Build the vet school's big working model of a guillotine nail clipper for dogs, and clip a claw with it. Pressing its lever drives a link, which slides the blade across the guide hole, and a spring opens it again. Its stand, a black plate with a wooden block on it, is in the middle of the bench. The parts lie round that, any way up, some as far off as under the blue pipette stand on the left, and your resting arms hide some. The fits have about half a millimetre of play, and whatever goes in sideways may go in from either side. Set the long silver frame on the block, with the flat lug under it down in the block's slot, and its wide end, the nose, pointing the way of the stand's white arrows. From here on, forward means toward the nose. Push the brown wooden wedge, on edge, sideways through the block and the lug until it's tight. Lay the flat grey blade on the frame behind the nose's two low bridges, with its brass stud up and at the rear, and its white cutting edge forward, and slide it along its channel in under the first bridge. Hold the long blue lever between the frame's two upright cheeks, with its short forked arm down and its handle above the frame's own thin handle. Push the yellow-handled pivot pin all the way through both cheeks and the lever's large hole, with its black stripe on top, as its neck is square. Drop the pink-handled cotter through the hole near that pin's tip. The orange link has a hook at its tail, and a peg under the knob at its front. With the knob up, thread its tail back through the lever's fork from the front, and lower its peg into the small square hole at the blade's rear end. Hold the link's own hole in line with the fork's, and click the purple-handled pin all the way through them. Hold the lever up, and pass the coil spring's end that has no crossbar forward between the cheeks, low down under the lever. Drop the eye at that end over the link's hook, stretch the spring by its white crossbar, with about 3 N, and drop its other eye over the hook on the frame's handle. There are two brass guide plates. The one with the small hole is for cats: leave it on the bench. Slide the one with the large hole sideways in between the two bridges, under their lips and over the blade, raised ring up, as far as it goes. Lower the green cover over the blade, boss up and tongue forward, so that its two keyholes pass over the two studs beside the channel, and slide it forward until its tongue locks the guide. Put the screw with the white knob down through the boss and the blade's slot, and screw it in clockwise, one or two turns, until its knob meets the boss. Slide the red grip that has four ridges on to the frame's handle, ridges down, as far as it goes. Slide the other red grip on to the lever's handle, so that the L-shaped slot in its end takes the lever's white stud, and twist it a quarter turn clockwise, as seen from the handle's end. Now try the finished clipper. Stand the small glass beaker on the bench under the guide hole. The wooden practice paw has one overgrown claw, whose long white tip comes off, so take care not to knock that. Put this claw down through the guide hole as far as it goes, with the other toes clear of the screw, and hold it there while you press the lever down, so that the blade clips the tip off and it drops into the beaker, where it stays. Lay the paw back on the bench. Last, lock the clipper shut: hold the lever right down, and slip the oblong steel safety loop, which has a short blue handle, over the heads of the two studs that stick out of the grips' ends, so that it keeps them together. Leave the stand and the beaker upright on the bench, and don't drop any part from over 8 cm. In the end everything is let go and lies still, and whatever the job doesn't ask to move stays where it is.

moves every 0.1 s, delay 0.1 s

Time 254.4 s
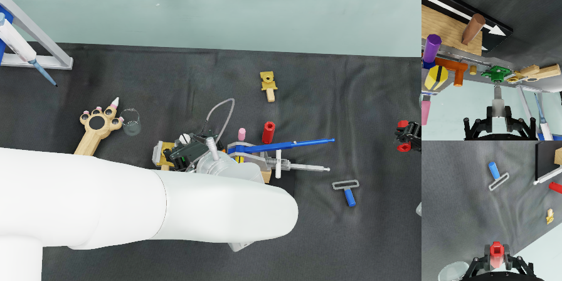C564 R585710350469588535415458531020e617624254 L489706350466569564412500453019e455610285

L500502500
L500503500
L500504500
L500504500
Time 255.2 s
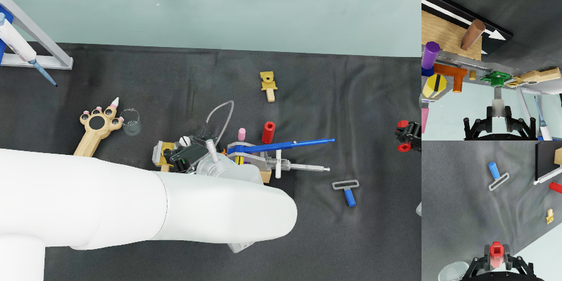C564 R585710350469588535415458531020e617624254 L489708350466569564412500453019e455612286

L499504499
L499503500
L499502500
L499502500
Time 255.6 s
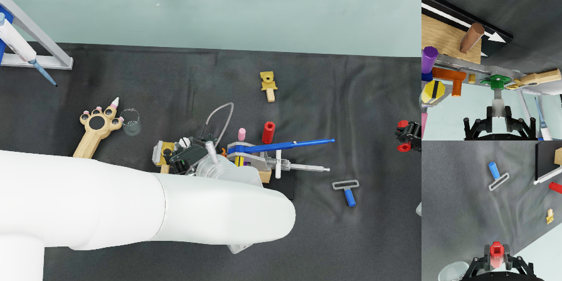C564 R585710350469588535415458531020e617624254 L489709350466569564412500453019e454614286

L499503500
L499503500
L499503500
L500503500
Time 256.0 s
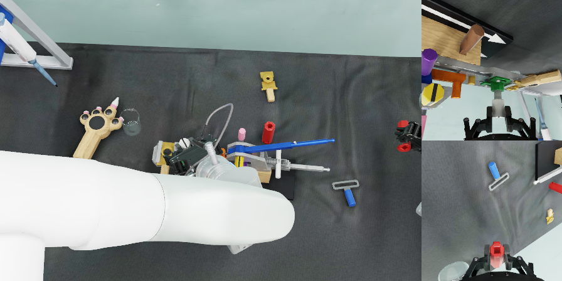C564 R585710350469588535415458531020e617624254 L489710350466569564412500453019e454614287

L500503500
L500502500
L500502500
L500503500
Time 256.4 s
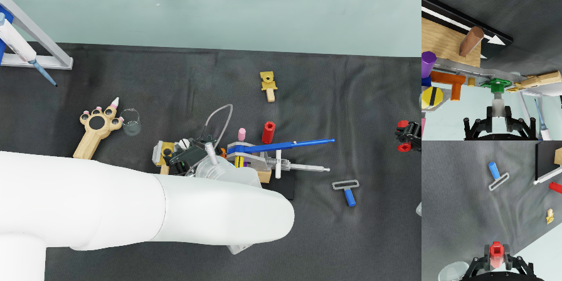C564 R585710350469588535415458531020e617624254 L488711350466569564412500453019e454615287

L500503500
L500503500
L500503500
L500503500
